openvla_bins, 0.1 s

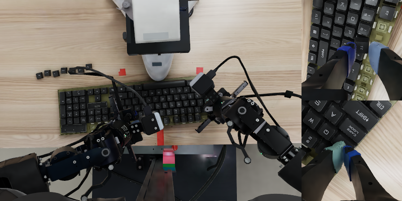R 159 4 810, -13 -13 98, 71 -71 0, 0. L -40 46 787, 28 -24 93, 31 94 15, 15. Camera 853, -4 -7 -100

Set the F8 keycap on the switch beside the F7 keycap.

128 128 128 128 128 128 0 131 130 128 127 128 128 29
